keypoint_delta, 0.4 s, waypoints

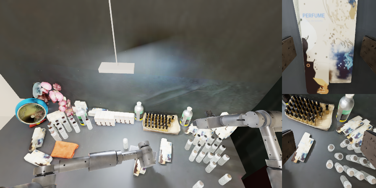R 331 579 434, -11 82 57, 98 0 19, 78. L 20 861 357, 0 98 19, 97 5 -23, 78. Base. Camera 912, 1 66 75, 100 -1 0

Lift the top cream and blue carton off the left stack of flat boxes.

R500500500500500500500500500 L499508505500501500499500498 B500500500
